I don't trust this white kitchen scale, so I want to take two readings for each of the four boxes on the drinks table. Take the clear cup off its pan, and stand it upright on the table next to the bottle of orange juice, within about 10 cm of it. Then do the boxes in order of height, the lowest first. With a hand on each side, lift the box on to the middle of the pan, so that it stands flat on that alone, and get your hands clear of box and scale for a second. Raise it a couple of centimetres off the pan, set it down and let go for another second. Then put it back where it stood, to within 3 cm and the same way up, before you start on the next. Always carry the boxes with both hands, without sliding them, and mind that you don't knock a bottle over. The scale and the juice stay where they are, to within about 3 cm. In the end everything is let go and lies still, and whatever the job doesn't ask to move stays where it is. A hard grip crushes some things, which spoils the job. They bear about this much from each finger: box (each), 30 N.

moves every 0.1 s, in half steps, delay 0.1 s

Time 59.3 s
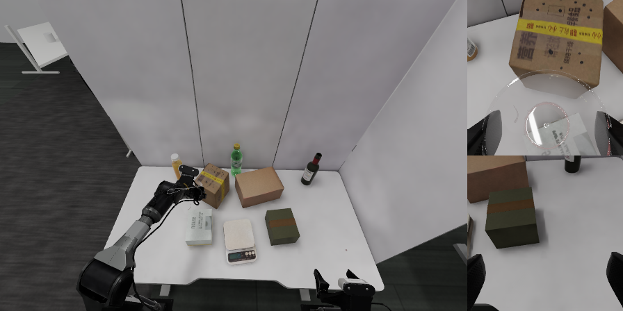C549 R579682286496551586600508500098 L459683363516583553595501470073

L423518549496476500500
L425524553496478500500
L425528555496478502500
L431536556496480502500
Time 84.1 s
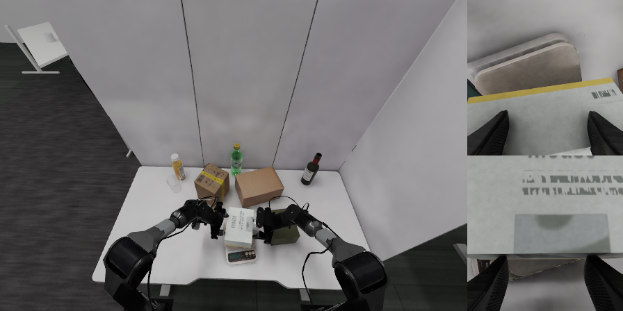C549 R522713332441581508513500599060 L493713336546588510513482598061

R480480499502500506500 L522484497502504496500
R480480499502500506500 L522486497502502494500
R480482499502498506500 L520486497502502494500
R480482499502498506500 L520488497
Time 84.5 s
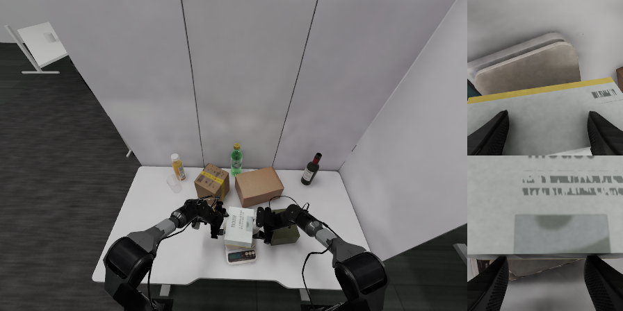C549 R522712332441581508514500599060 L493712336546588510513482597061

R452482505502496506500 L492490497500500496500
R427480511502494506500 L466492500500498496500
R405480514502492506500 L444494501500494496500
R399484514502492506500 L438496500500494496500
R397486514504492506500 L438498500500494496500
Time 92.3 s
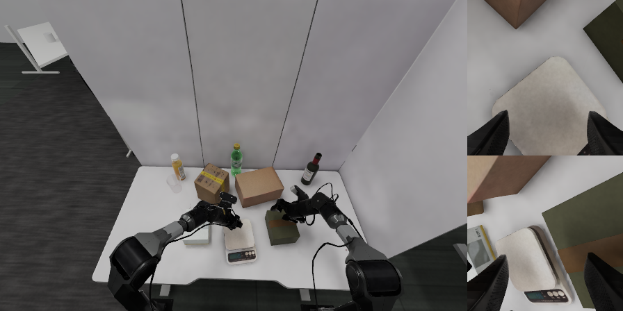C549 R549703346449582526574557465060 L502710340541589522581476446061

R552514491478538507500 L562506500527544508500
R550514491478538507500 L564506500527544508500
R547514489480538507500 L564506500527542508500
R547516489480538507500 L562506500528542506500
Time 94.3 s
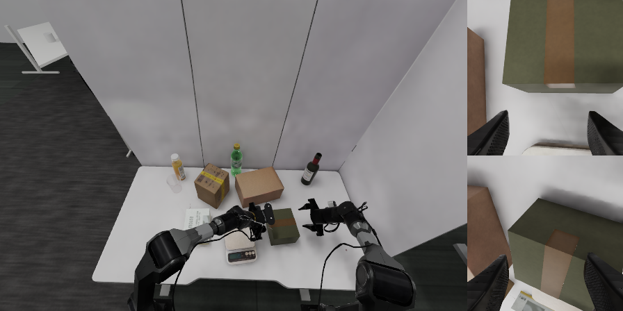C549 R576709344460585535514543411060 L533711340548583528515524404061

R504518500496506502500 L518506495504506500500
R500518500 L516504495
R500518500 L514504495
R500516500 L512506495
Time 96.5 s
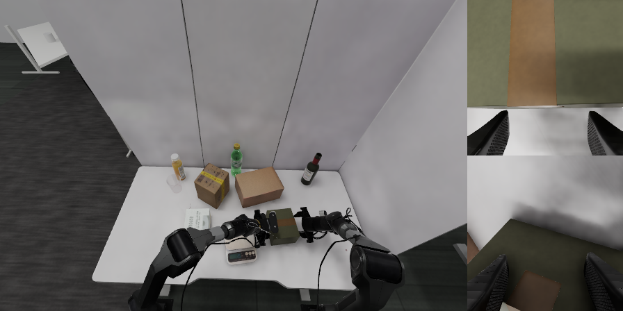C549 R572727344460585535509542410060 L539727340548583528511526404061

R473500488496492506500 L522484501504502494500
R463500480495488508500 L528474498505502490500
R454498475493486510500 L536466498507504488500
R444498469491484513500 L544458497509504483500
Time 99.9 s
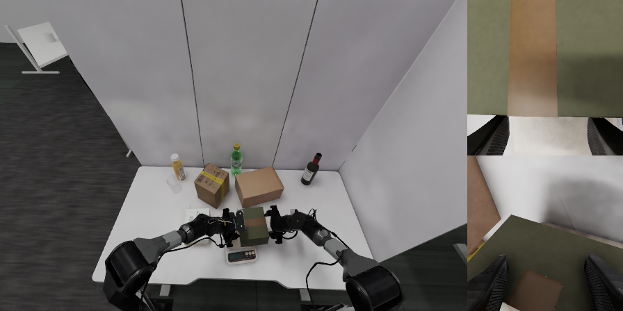C549 R534712337460585535510542410060 L503713334546585527511525404061

R395486488504494506500 L460470498511504487500
R401498488506494508500 L466486496509504489500
R425508491504494506500 L490494497509504489500
R446510495504494506500 L512496499509504489500
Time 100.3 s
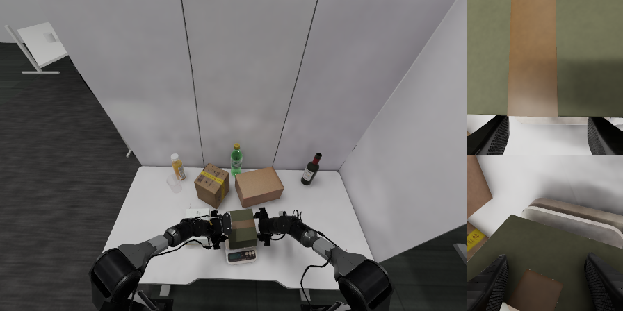C549 R523714336460585534510542410060 L492715332547584527512524404061

R460510494504494506500 L524494501507506490500
R463510492502494506500 L528498498505508492500
R465510488500492504500 L530502494503508492500
R465510484498492504500 L529504490502508494500
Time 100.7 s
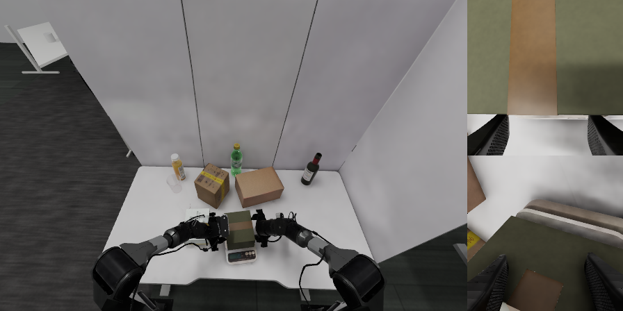C549 R522719336460585535510542410060 L491719332548583528512526404061

R473506488500492502500 L519502491500506496500
R479504489500494502500 L512504493498504498500
R492502493498496500500 L502504494498502500500
R502502496498498498500 L494504492496500500500
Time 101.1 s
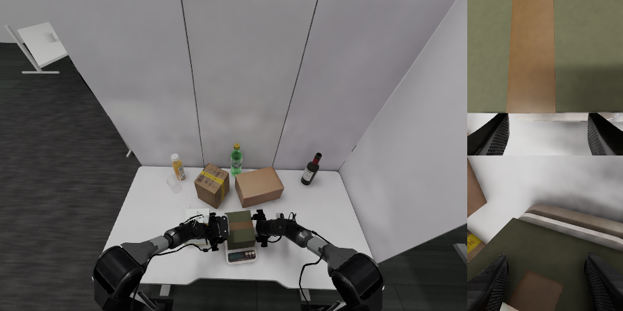C549 R522719337460584536509543410060 L491719333549582530512528405061

R512500495 L483504491
R520500495 L477502489
R524500495 L473502490
R524498495 L475498490
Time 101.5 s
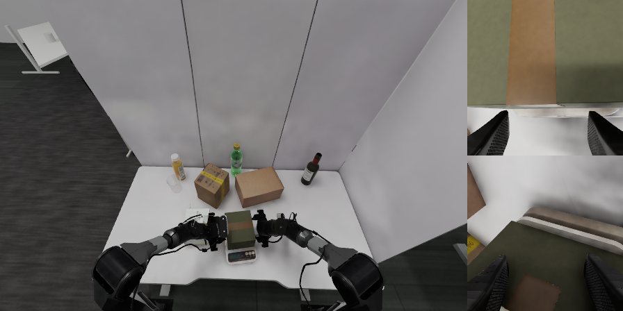C549 R524720337460585535510542410060 L489719333548582530512528405061

R520492497500500500500 L477498487496504498500
R518492497 L479498485
R518492497 L481498485
R520492497 L481498485
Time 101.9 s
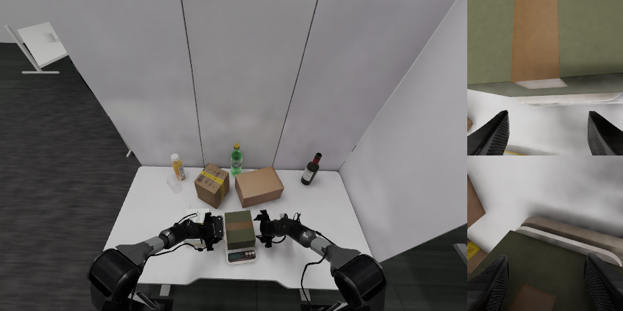C549 R527720337461585536510542410060 L486719333548583530511528405061

R514492497 L487498487
R508492496 L493498486
R502492496 L497498488
R500492494 L497500488
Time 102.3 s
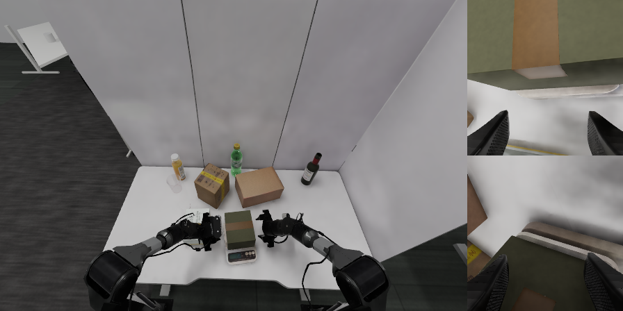C549 R529720337461585536510542410060 L484719333548583530511528405061

R500492496 L497500488
R500492496 L497500488
R502494496 L497498490
L498498494
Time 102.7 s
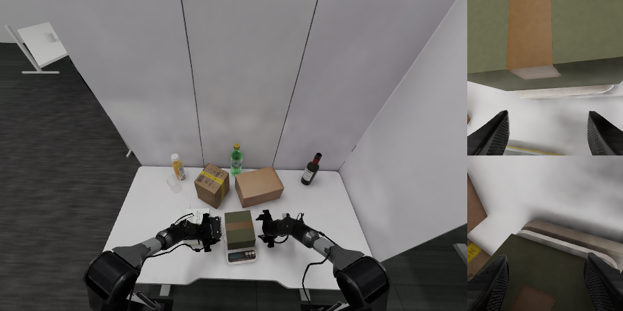C549 R529720337460585535510542410060 L484719332549583528510527404061

hold
hold
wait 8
R474500502 L524498507
R448500505500498500500 L551496515500498500500
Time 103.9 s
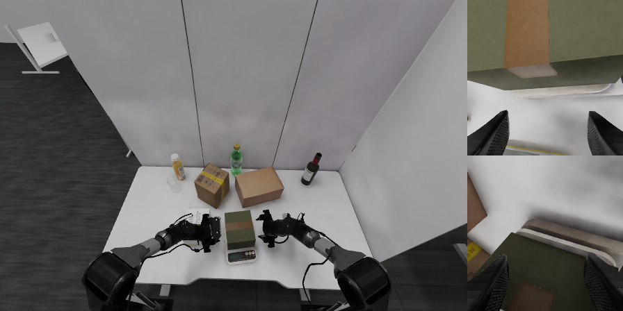C549 R529719336460585535510542410060 L484719331549583528510526404061

R448498505 L551496517
R458498507 L539500514
R472496506502500502500 L523500511
R478496507 L519498509
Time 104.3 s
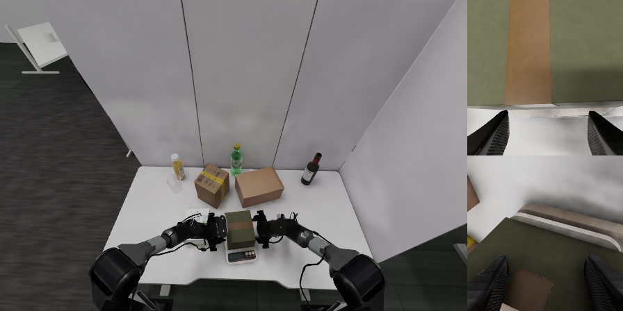C549 R523719335460585533511540409060 L490718332549583527511525404061

R476492505504498504500 L518494507504502500500
R470490504504496504500 L522492507506504498500
R466488500504494504500 L526490506506504498500
R462486498504492506500 L530486504506506496500
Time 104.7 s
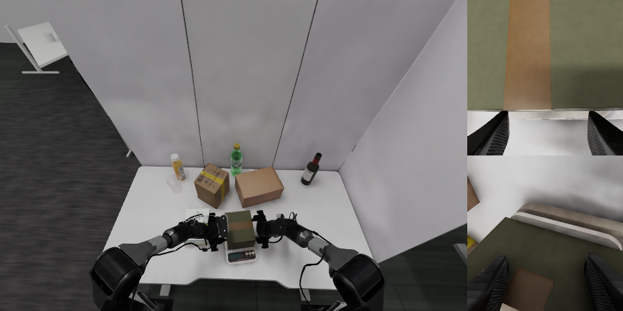C549 R523719335460586533510540409060 L491718332549583527512524404061

R460470502506494506500 L529468508508504496500
R460454506508494507500 L529448514510502495500
R462438506508494507500 L529430514510502493500
R464426504508494507500 L529416514511502491500
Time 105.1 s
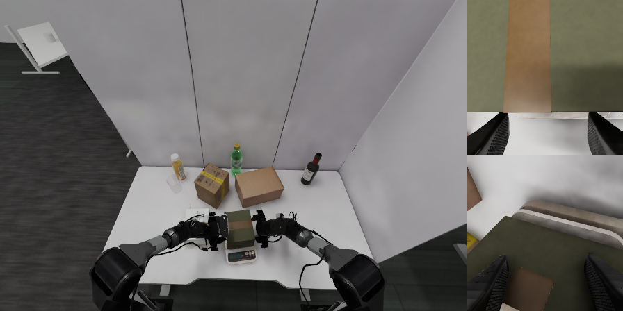C549 R522718336460585534510541409060 L491717332548583528512525404061

R466438502506496508500 L531430510509502491500
R466456500506496506500 L531448510509502491500
R466470502506496506500 L531460510509504491500
R466476500506496508500 L531466508507504492500
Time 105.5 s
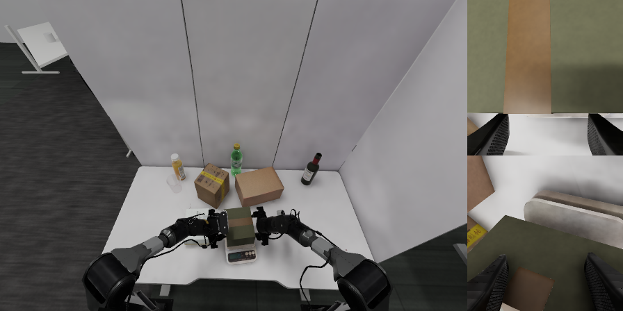C549 R522712336460585535510542410060 L491712333548583528512526404061

R466476500506494508500 L531466508507504492500
R466476502506494508500 L531464508507502492500
R466476502506496508500 L531464510509502491500
R466476502504496508500 L531464510509502491500
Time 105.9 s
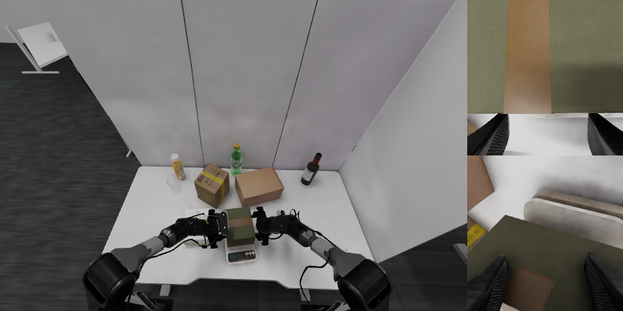C549 R522712336460585534511542410060 L490712332548583528512525404061

R466476502504496508500 L531464510509504491500
R468500494504496508500 L532488500510506493500
R467524486504498506500 L532512492508508494500
R469530486504498506500 L532520492508508494500
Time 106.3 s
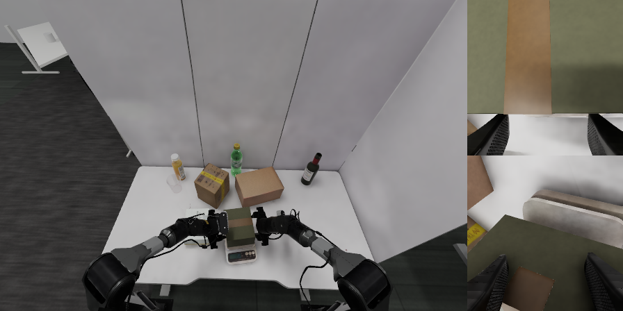C549 R522713335459585534511542410060 L490713332548583528512525404061

R469528490504496504500 L532520496506506494500
R470518496502494504500 L530514498506506496500
R470514496502494504500 L530512498504506496500
R478508499502496502500 L522506501504506498500
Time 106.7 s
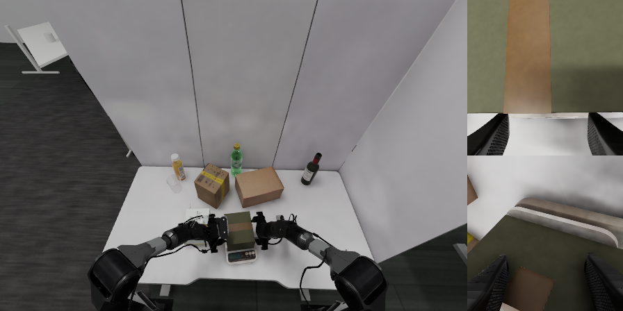C549 R522719334460585534510541409060 L491718330549583527511525404061

R484506501502498502500 L514506503504504500500
R494502504502500500500 L502506504502502502500
R504502508502502498500 L494506502500500504500
R515502509 L484506503
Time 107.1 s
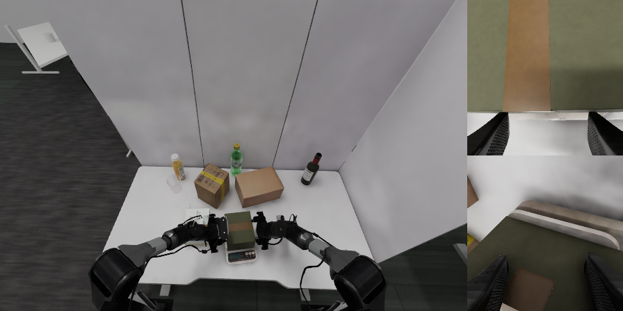C549 R522719334460585534510541410060 L491718331550582528511526404061

R521502511 L478504503
R523500509 L476502501
R522500507 L478500501
R518498503 L482498501
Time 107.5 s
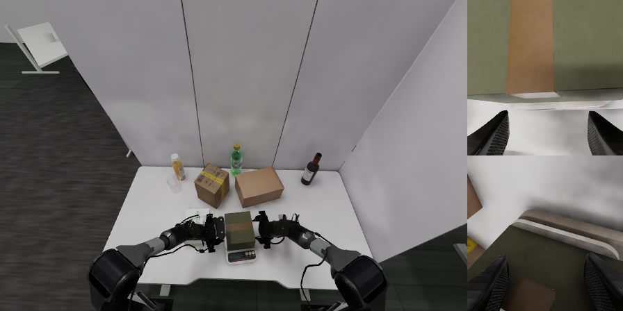C549 R525720335461585535511542410060 L487719331548583528511526404061

R516498503 L484498501
R514498503 L484498501
R514498503 L484500501
R508498503 L490500501
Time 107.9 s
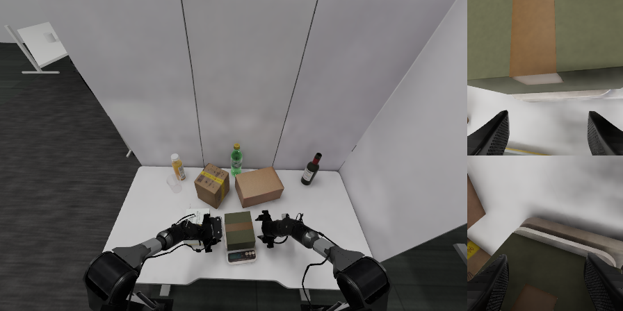C549 R528719336461585535511542410060 L485719331548583528511526404061

R504500502 L496500500
hold
hold
hold
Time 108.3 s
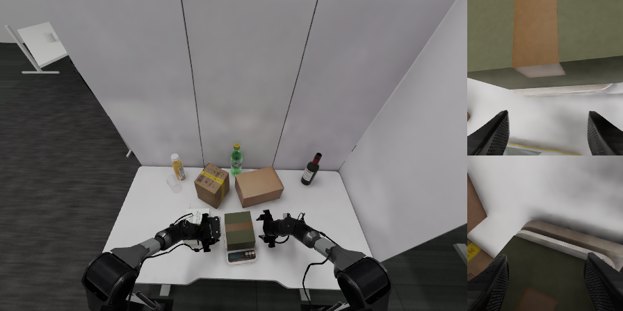C549 R529719336460585535511542410060 L484719331548583528511527404061

hold
hold
hold
hold
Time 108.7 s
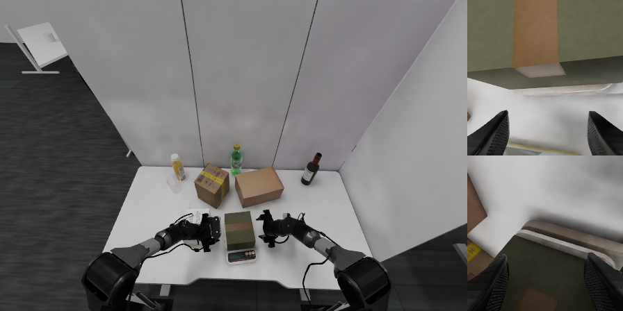C549 R529719336460585535510542410060 L484719331548583528511527404061

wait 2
R472500498 L526500500
R443498493 L552498503
R444498495 L553498507
R458496505 L537500512
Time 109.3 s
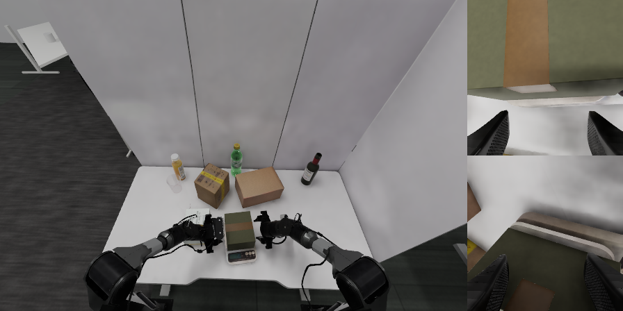C549 R525720334460585533510540409060 L488718330549583527510525404061

R475494510506498502500 L521500511
R481492509506498502500 L517498509504500500500
R476488507506496502500 L520496507
R472486506504496504500 L522492507504504498500
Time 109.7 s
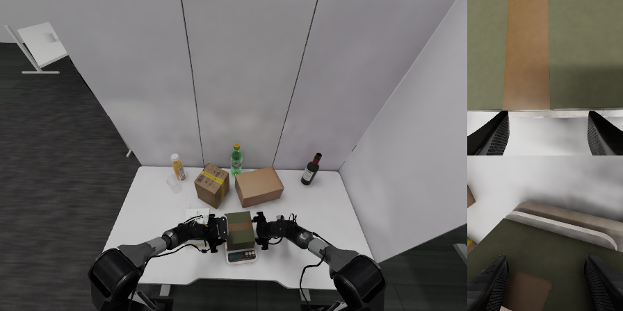C549 R522720334460586533510540409060 L490718330549583527511525404061

R466484502506494504500 L526490506504504496500
R462482500506492506500 L530486504504506496500
R462466504508494505500 L531466508506504494500
R460450508510494507500 L529448514508502494500
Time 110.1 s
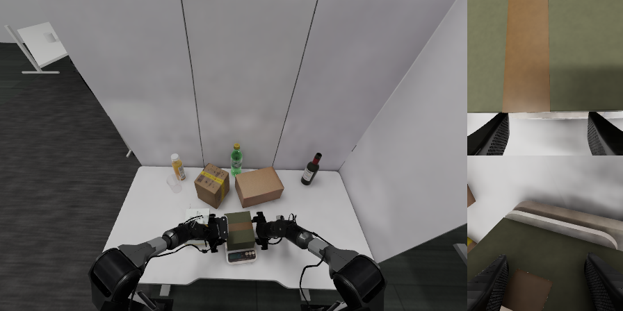C549 R522720334460586533510540409060 L491718331549583527511525404061

R462426508510496507500 L529420516510502493500
R462404506511494509500 L529398514511502491500
R464418504508494507500 L531414510509502491500
R464444502508494507500 L531440508507502492500
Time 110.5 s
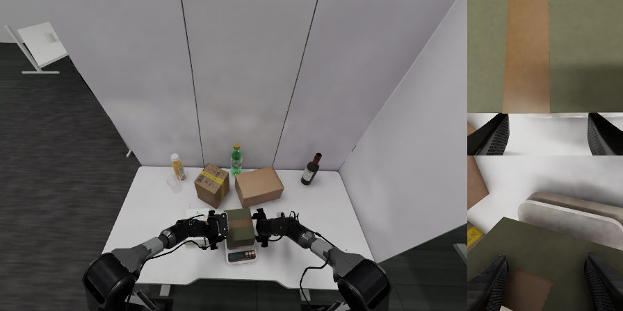C549 R522713335460585535509541409060 L490711332548583528511526404061

R466464502506494506500 L533458508507502492500
R466470502508494507500 L532464506507502492500
R466470502508496507500 L533464508509502491500
R466470504508496507500 L533464510509502491500
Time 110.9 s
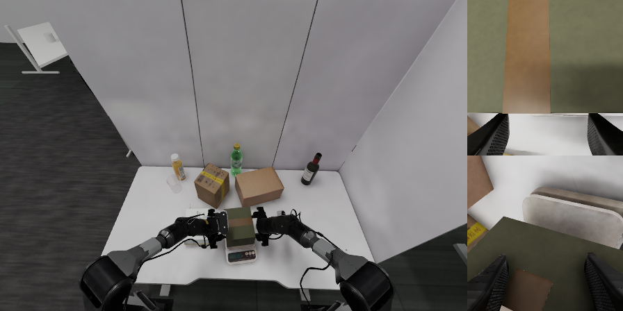C549 R522711335460585534510541409060 L490709332548583528512525404061

R466470504508496507500 L533464510509504489500
R466470504508496507500 L533464510509504489500
R494474504506494506500 L561462514511502489500
R522478507504494506500 L591458520513502487500
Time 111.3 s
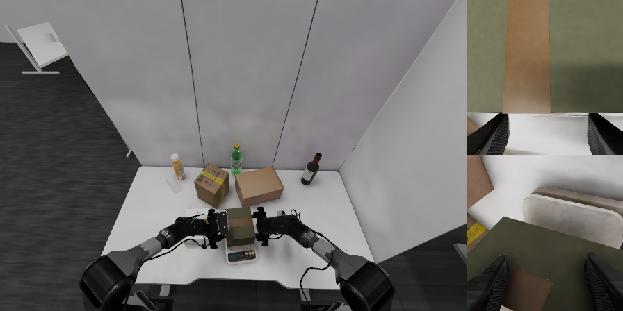C549 R522710335460585534510541409060 L491709332548583528512525404061

R516480505506494506500 L585460519513502487500
R522484503504494506500 L594460522513502487500
R530488500502492506500 L604460524515502487500
R520486499502492504500 L596458522515502487500
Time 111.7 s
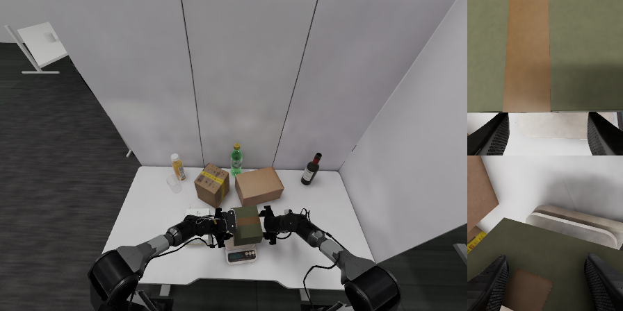C549 R530710336460585534510541409060 L499708333548583528512525404061

R524488497500490504500 L602458522515502485500
R530492496498490506500 L612456523515502483500
R518490495498490506500 L597456520515502483500
R520494493498490506500 L603456518515502483500
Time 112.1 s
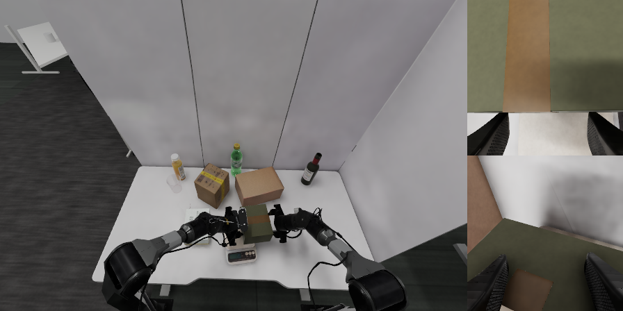C549 R541711338460585534510541410060 L509709334548583528512525404061

R525498490496490506500 L613456519517502481500
R513498489496490506500 L599456518517504481500
R515502487497488508500 L605458516515504479500
R521508489495488508500 L615458517515504479500
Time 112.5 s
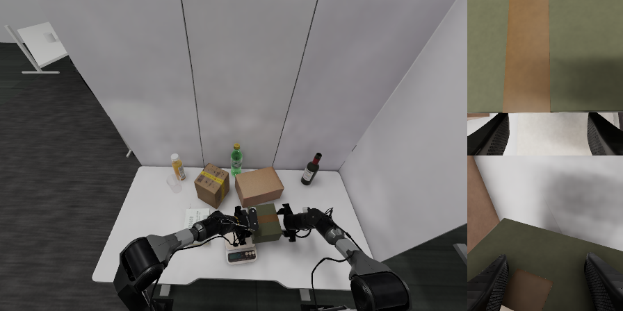C549 R549711339460585534510542410060 L518710335548583529512526404061

R533516490495488508500 L631462516515504477500
R535522488493486508500 L635466514515504477500
R531530486491486511500 L635470514515504477500
R527532486491484513500 L635472512514504475500
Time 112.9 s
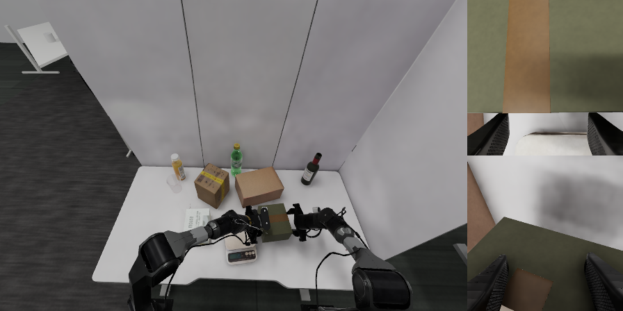C549 R562714341460585535510542410060 L530713337548583528512526404061

R517542485491484513500 L629478510514504475500
R509548483491484513500 L623484510514506475500
R485544481493484514500 L601480508516506475500
R465538478493484514500 L581472507516506473500
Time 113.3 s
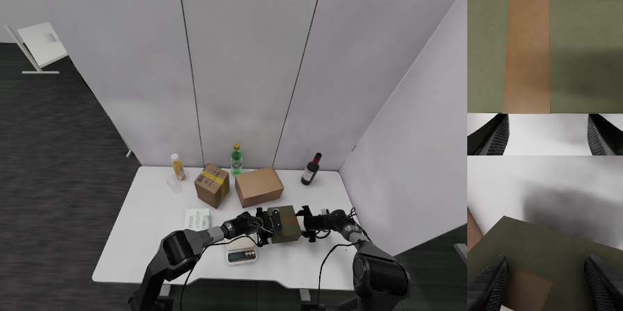C549 R572721341459585534510541409060 L541720338547584528512525404061

R455530479493484512500 L568466504516504473500
R453526479493486512500 L566464504516504473500
R450522477493486512500 L564470502516504473500
R450522473491486511500 L562476500514506475500
